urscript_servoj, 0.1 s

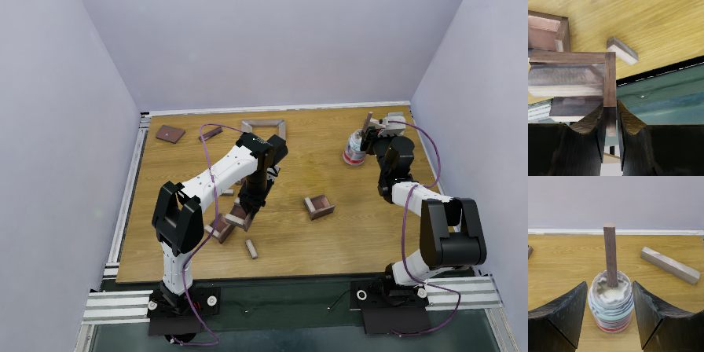R joints 0 87 40 45 -3 1, 461 -299 206, 100 4 -5, 4 -100 0, 46. L joints -43 110 99 -84 1 -16, 219 92 147, -9 4 -100, -43 -90 0, 9. Camera -171 49 970, 53 0 -85, -4 -100 -2
servoj([-0.0039, 1.5108, 0.6964, 0.7840, -0.0493, 0.0124]) # right
rq_move(113) # right
servoj([-0.7578, 1.9188, 1.7266, -1.4740, 0.0150, -0.2845]) # left
rq_move(227) # left

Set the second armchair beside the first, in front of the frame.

servoj([0.0041, 1.5050, 0.6927, 0.7803, -0.0446, 0.0129]) # right
rq_move(115) # right
servoj([-0.7060, 1.8898, 1.6969, -1.4795, 0.0402, -0.5080]) # left
rq_move(243) # left
